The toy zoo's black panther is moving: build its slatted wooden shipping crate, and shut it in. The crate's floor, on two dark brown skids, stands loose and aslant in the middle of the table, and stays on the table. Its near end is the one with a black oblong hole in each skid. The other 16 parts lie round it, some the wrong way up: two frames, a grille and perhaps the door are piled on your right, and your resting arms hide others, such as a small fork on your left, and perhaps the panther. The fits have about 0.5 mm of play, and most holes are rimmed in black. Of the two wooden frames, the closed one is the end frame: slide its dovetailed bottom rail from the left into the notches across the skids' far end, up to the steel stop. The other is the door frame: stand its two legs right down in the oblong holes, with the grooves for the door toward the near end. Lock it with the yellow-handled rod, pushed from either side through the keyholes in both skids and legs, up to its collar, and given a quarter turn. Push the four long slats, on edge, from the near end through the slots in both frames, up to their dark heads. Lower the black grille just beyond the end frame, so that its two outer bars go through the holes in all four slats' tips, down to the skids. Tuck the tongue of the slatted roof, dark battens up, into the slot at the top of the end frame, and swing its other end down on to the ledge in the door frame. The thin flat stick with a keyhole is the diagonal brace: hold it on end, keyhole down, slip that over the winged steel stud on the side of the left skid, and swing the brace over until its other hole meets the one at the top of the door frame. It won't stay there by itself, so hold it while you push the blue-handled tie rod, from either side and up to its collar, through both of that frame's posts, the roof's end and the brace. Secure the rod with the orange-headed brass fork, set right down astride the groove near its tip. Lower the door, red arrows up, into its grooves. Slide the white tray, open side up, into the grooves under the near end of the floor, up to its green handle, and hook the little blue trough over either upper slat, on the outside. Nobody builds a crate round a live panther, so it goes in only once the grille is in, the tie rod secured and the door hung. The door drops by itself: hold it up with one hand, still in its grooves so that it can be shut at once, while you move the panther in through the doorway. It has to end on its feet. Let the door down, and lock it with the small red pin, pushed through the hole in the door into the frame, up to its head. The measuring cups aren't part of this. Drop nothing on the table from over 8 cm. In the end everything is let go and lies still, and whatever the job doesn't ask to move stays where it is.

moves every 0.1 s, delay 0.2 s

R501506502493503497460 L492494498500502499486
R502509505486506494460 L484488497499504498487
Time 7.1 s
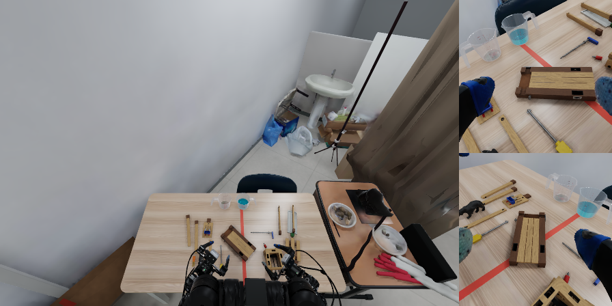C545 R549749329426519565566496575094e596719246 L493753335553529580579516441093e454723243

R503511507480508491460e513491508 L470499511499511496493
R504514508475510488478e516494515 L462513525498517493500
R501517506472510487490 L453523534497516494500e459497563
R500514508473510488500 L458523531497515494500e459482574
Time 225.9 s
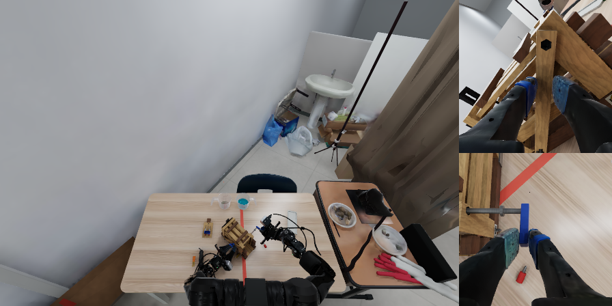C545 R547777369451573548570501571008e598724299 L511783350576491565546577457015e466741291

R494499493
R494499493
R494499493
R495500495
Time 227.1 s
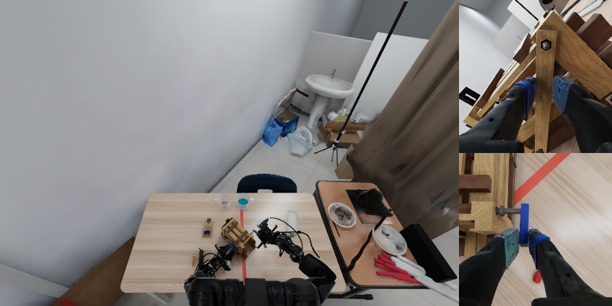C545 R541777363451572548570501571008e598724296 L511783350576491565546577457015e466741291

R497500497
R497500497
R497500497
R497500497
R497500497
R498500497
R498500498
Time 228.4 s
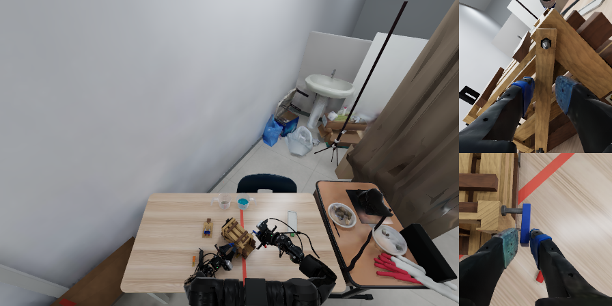C545 R540777362449572547569501573018e599724296 L511784350575491565546577457037e466741290

R511492499 L502499498
R518484494
R522481497 L494500494
R523485503 L488500490
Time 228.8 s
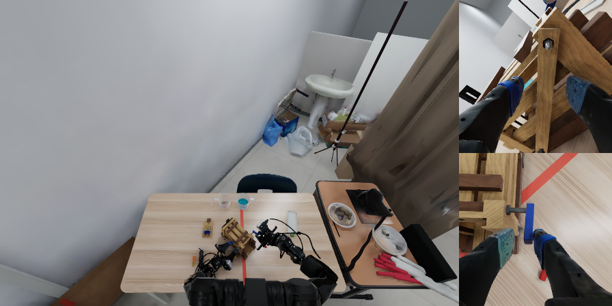C545 R542774360449572547569502573017e600723295 L511783351575491566547577457039e466741290

R524488509502503498500 L487502488
R519492509502503498500 L490501493
R512495508502503498500 L492498495
R508497508502503498500 L492497496
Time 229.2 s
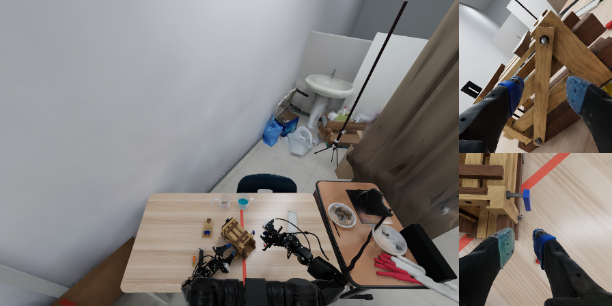C545 R548770359448572545568504573017e604719292 L508784346576492565547576455039e463741288

R507498508502503498500 L492497495e496500491
R508498508502503498500 L493498496e497501490
R508498508502503498500 L491498497
R508498508502503498500 L492498497
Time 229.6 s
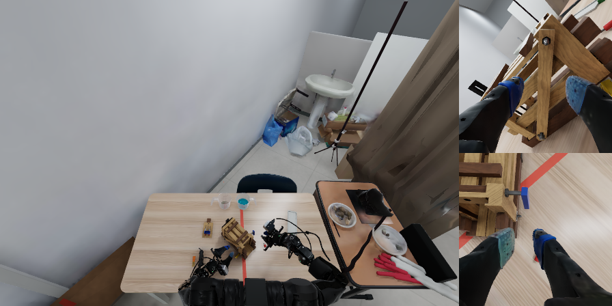C545 R548770359448572545568504573017e605718292 L506782344576490565547577457039e461740285

R506498507502502499500 L493498495
R504498504 L496499497
R503500502 L498500499
R502500502
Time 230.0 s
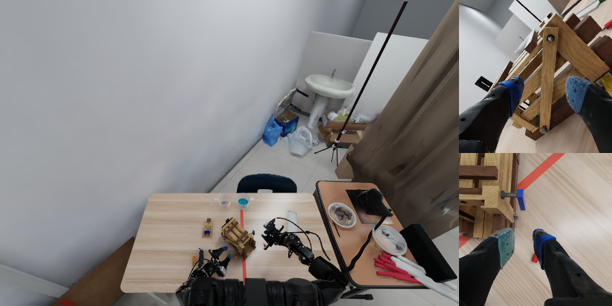C545 R549769360449572547569502572017e605718292 L503782343576491565547577457039e460740283

hold
hold
hold
hold
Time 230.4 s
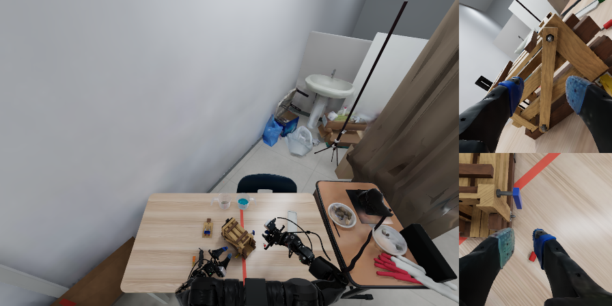C545 R550769360449572547569502572017e606717291 L503782343575491565547577457039e458739282

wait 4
R505490495501500501540 L492493500496497499483
R511481490502500502540 L485486500492494499483
R525482478508499508540 L471490498484488498490
R534490467512497514530 L462497497478483496500
R544499459512497515517 L457503495474482496500
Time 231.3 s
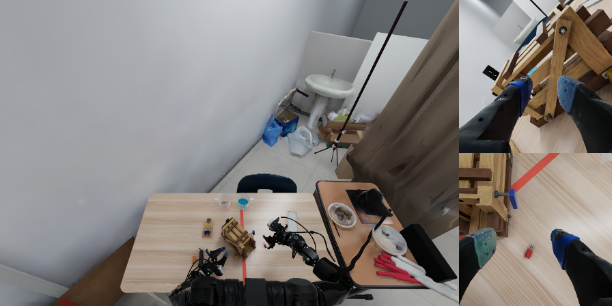C545 R554762358444564553569500572062e609712287 L496779344568499574552571453023e451734278

R546501460513498516506 L456505496473481496500
R545505462511499514500 L457505496474481497500
R541507464509499513500 L460505495474481497500e483474488
R531505473506499509500 L466506496474481496500e486476492
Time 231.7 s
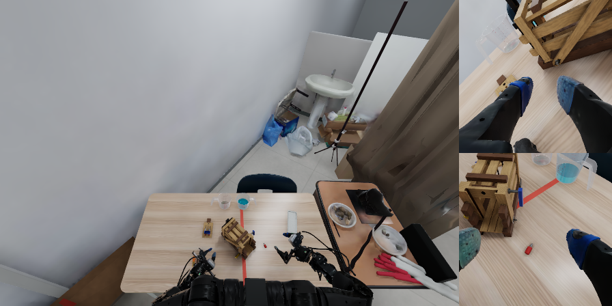C545 R570758344429535562566500576079e614702277 L476782342544528585571548448023e440724271

R524506480504500506500 L469505497474480496500
R510504489502500504500 L475505497474481496500
R503507494 L479505497474481497500
R499504497 L485505497474481497500
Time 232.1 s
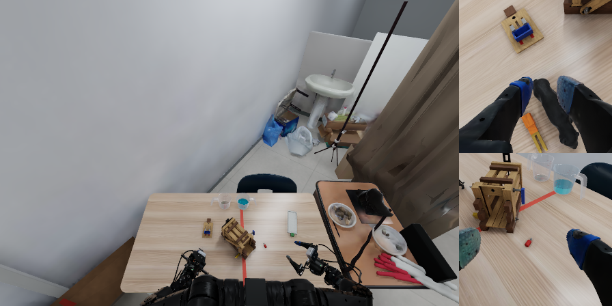C545 R581759336426522563565499576079e614702276 L462786340521560577587524458023e435715269

R499504497 L487504498475480497500
R499504497 L489503502477481497500
R498503496 L489504503477481497500
R499503497 L490506504478481497500
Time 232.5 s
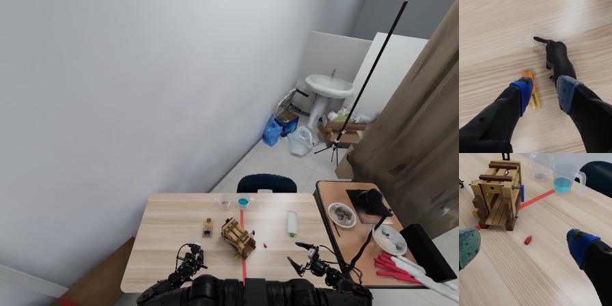C545 R581759336426522563565499576079e614702276 L456790336505587550597507477023e434713273

R500502498 L490509504479482497500
L494516505487488498500
L498521506494494499500
L501515501497498499500
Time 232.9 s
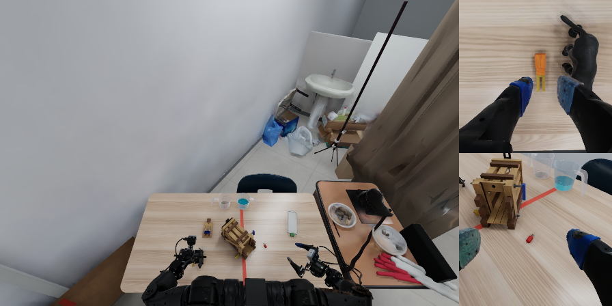C545 R580760336426522563565500576079e614702275 L451794336500597525600500500023e436719278

L501505502
L501500502
L501500502
L502500502
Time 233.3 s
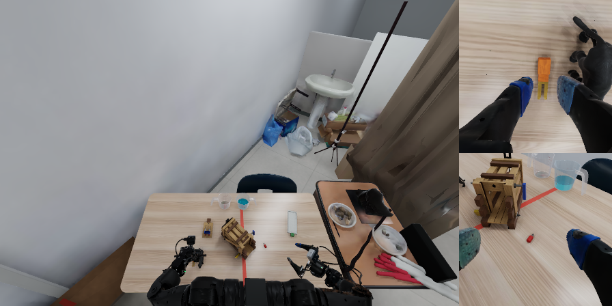C545 R580760335426522563565500576079e614702275 L451797336499598522600500503023e438722280

L501500502
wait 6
L500506501
L499511502
L499512501
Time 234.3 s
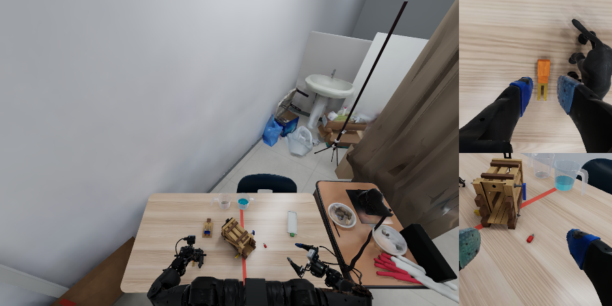C545 R580760335426522563565500576079e614702275 L451798337500598522600500502023e439723280

L498509502
L499505501
L499504501
L499506501
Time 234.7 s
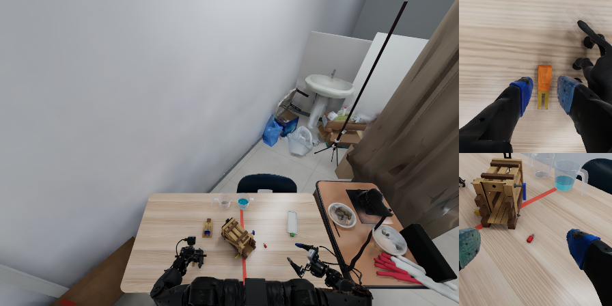C545 R580760335426522563565500576079e614702275 L451802337500598521600500503023e441725281

L499507501
L499507502
L499504502
hold
